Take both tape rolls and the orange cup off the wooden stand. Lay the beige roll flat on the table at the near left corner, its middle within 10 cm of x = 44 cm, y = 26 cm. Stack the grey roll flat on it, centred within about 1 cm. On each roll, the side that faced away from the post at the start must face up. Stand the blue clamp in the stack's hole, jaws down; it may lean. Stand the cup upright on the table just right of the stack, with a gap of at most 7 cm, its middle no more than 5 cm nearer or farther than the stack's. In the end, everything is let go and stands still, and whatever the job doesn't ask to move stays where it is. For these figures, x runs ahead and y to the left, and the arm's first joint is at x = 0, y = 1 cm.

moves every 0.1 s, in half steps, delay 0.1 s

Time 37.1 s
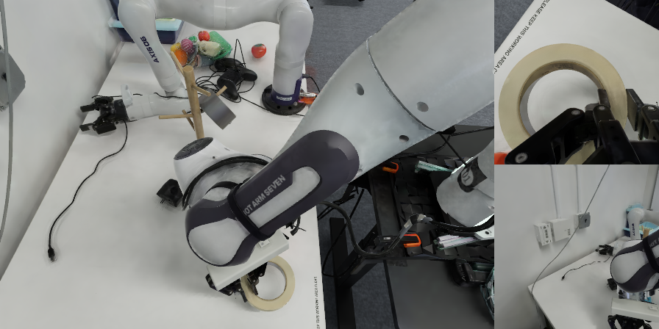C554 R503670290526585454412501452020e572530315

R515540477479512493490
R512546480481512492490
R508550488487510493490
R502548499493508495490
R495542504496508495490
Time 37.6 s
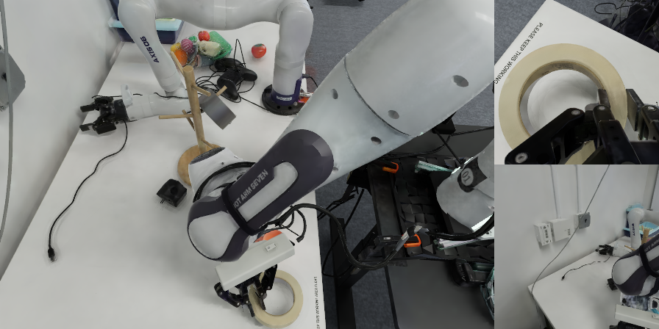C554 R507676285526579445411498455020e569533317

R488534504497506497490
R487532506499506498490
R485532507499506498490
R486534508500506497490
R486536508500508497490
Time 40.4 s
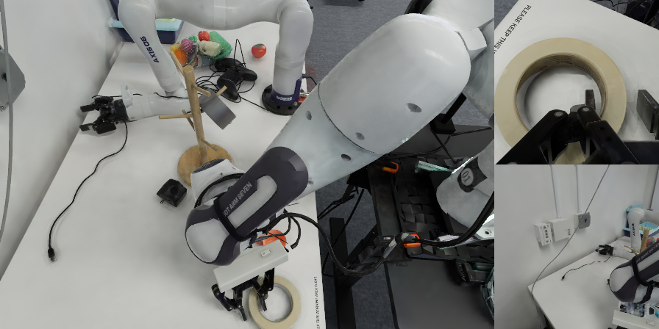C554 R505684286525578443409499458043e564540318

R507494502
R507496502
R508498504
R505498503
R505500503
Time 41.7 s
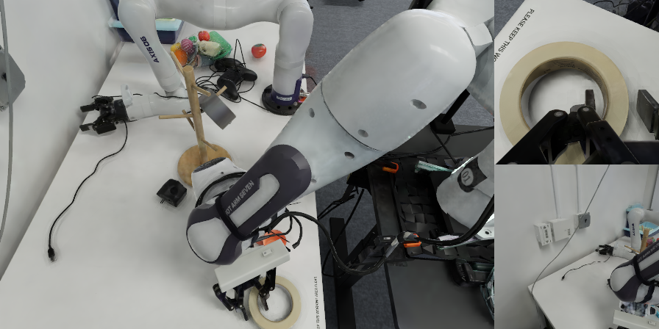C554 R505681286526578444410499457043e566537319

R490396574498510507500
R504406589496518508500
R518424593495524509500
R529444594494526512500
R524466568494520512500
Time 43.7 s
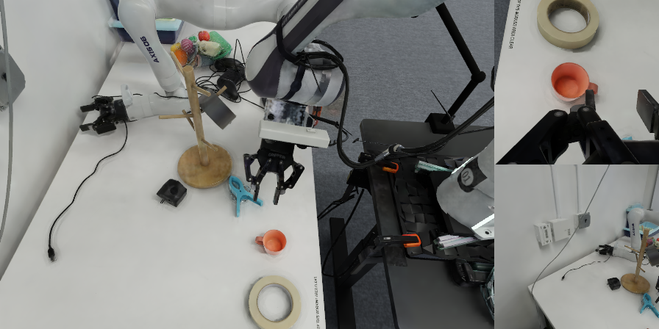C554 R510652341478574436403479509043e586510343

R480470577500524516500
R480468580497526515500
R477466583495528517500
R474464592495530517500
R477468577497524515500
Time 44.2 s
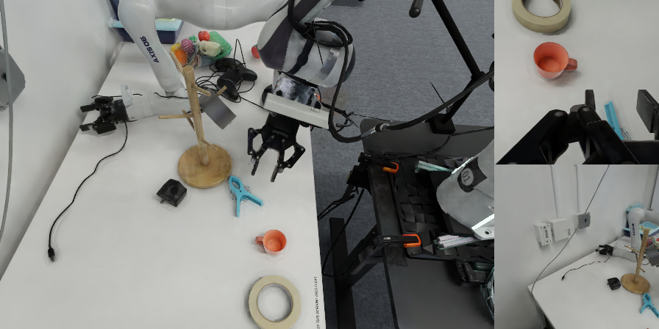C554 R509648355464571439407474525043e590508348

R475466581495524517500
R472464584495526517500
R471462595494528518500
R474468580496524514500
R469466586494524515500
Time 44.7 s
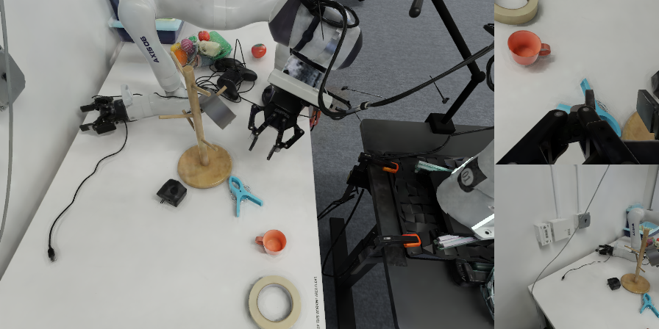C554 R507643368452567443413470539043e592507352

R463466591495526517500
R458464601495528517500
R462470587497524512500
R464474583497522512500
R462478577496520511500
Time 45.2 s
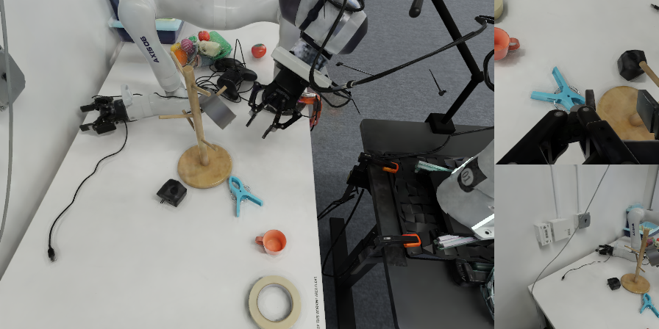C554 R505638380442562448420467550043e593507355

R461480573496520511500
R464484570496520508500
R468490562498516507500
R470494555498514504500
R470498552498512504500
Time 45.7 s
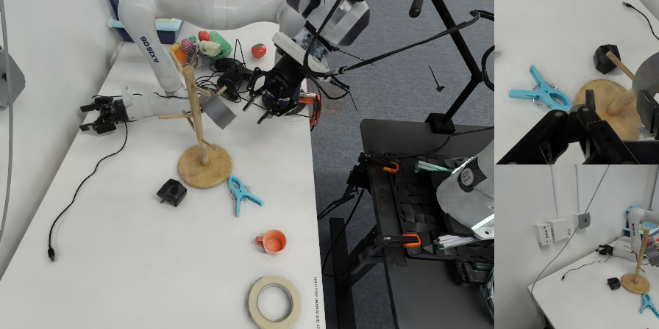C554 R502634388434558452427465558043e594507357

R470500549498512504500
R470500549498512504500
R472502548498512504500
R472502548498512504500
R474504544500510503500
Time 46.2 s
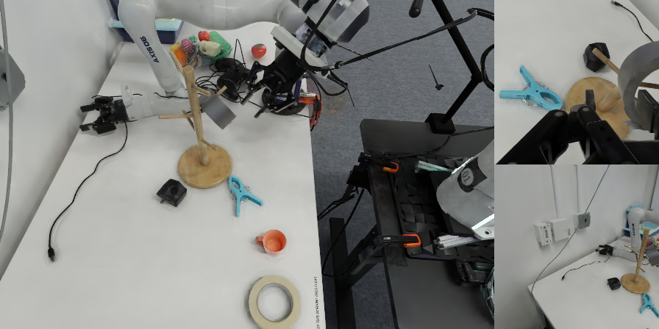C554 R501633392432557454430466562043e594507358

R476504540500508503500
R476506534501506504500
R478506530501506504500
R478508530503506503500
R481508531
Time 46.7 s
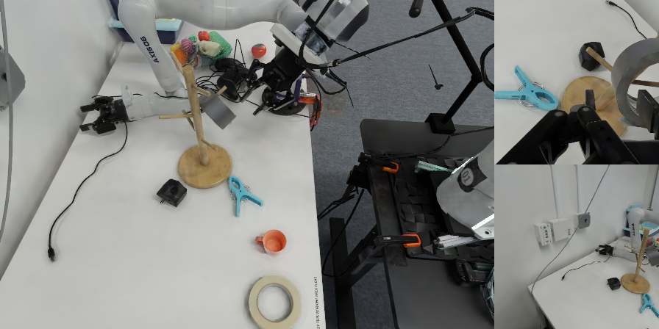C554 R500632393431556455431466563043e593507358

R483508527
R489508519
R493506508
R497502500
hold
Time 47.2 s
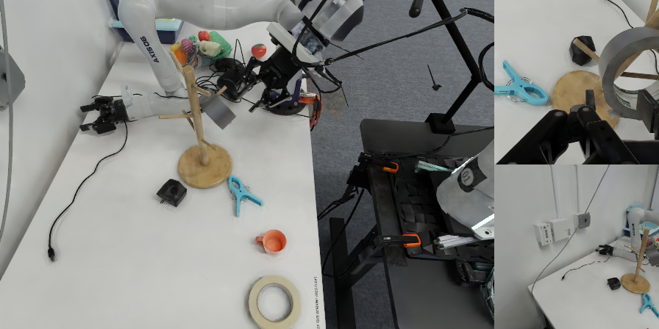C554 R498634397429556457432465565043e591509359

R501496494
R501496494
R502496496
R500496497
R502496499
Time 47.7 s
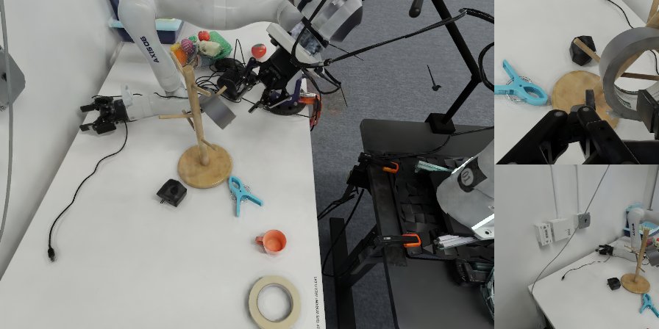C554 R498634397429556457432464564043e590509359

R502496499
R502496499
R502496499
R487506487
R471516477500504500500
R461526470500506500500
R462534472500506497500
R471538483503504495500
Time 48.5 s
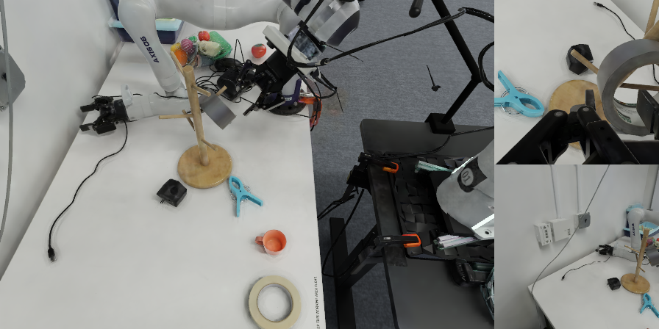C554 R493634392427553457435464566043e590510359

R474540487505502493500
R475538494505502493500
R479534496505502493500
R484530500505502493500
R490526503505502493500
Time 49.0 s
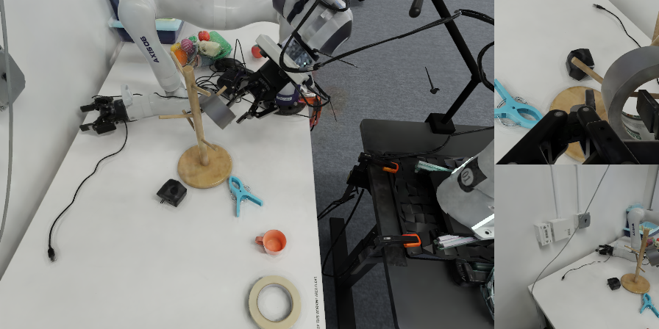C554 R490636390427553457435464567043e587511358

R493524503506502495500
R494522505506500495500
R495522504505500493460
R494520502505500493460
R497516503503500495460
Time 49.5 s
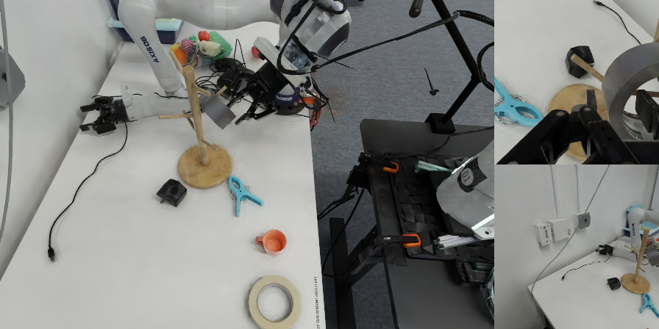C554 R489638390427555458435464566032e586512358

R497508503500500497468
R501502504499502498477
R504498505499502498485
R504496502497502500485
R503496500498502501485
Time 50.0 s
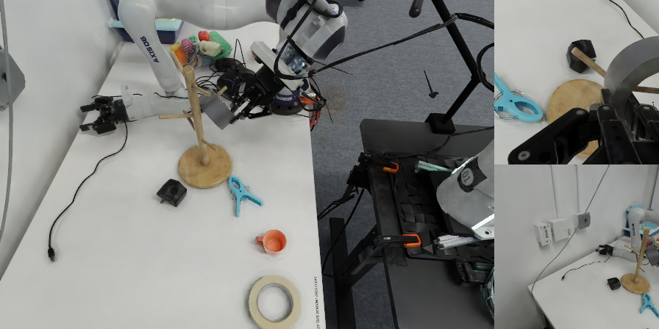C554 R489640390428556459434464566014e585513357

R503496500
R503496500
R503496497
R503496497
R504488499
R503478500
R504472502
R503468500
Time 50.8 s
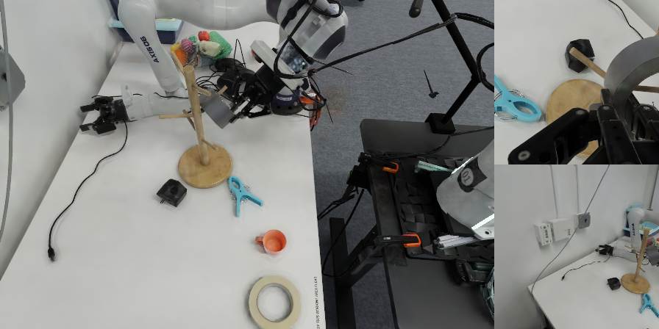C554 R489639391428556460435464567014e585513357

R503470497
R504474492
R504478489
R506482488
R506484488
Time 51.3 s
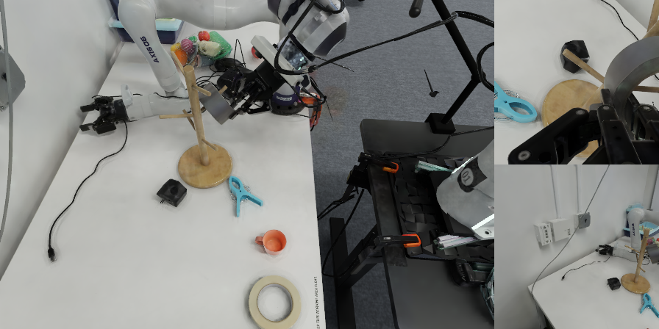C554 R488637392427555460436464568014e586512357

R506484488
R507484489
R505488493
R505492496
hold
hold
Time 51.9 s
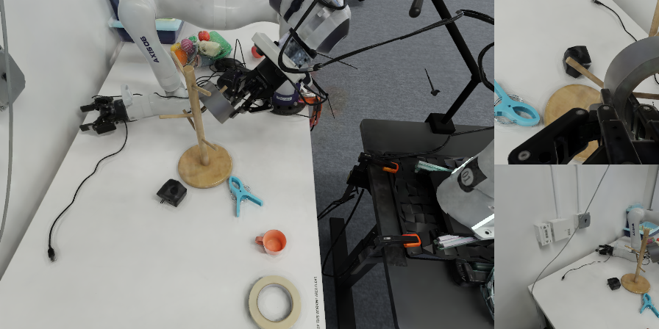C554 R489635391427555459435464567014e588511357

R500506503
R498506504
R497504503
R497504503
R497504503
R497504503
R497504503
R497504503
R513490513
R527478524502500499490
R552456543505502496490
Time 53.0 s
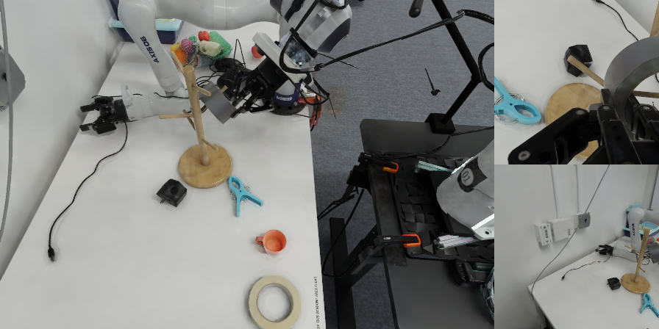C554 R490635391428556459434464566014e590510357

R573434556505504496490
R591416563506506495490
R603406561507506497490
R602426518510500490490
R598448472512492483490
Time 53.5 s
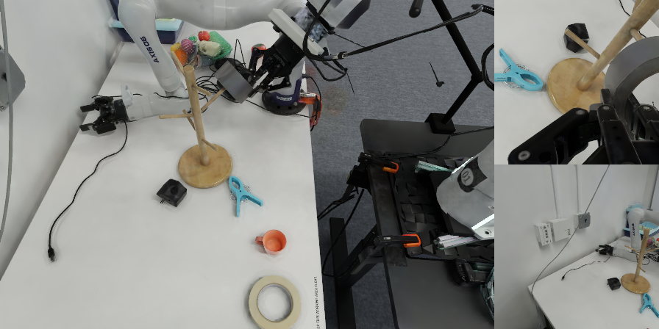C554 R504626405432564464433464565014e600504357

R572468450510490484490
R554490423509486482490
R540504409511484481490
R536516402511482478490
R534520398512482477490
